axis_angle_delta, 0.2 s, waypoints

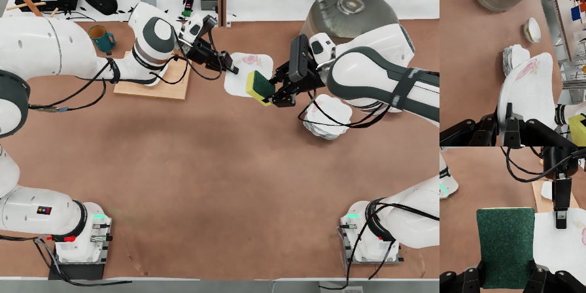R 339 -126 362, 11 69 -71, 99 -15 1, 54. L 468 -34 292, -14 -82 -56, -36 -49 80, 10. Camera -92 7 1032, 36 1 -93, 0 -100 -1

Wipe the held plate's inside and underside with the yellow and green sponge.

right position: -0.4 0.1 0.5; rotation: 0.42 0.66 -0.63 0.8; gripper: 1.4
left position: -0.1 0.0 0.1; rotation: -0.93 0.22 -0.28 0.1; gripper: 0.0
